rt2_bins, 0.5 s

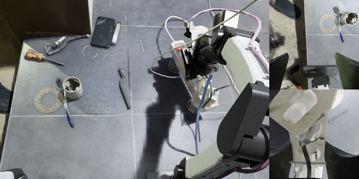R 340 -305 95, 32 7 -94, 29 -96 2, 52. L 272 275 303, 45 -2 -89, 0 -100 1, 87. Camera -3 -3 711, 42 -13 -90, -6 -99 12

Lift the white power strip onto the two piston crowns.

0 130 127 135 126 122 128 0 128 128 128 128 128 128 0
